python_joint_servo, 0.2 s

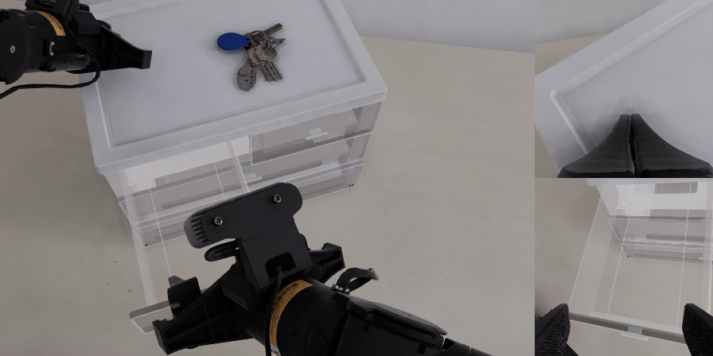R joints 81 76 -60 -23 38 53, 159 35 265, 42 55 -72, 59 -77 -25, 76. L joints -13 89 -68 -2 28 1, 434 224 243, 69 -11 -72, -16 -99 0, 0. Camera 17 -29 717, 47 7 -88, 14 -99 0
right.servo_j([1.407, 1.318, -1.041, -0.398, 0.668, 0.933])
right.gripper.move(0.076)
left.servo_j([-0.219, 1.562, -1.183, -0.030, 0.494, 0.023])
left.gripper.move(0.000)

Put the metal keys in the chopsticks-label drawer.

right.servo_j([1.178, 1.470, -1.274, -0.173, 0.790, 0.533])
right.gripper.move(0.077)
left.servo_j([-0.215, 1.571, -1.180, -0.039, 0.517, 0.032])
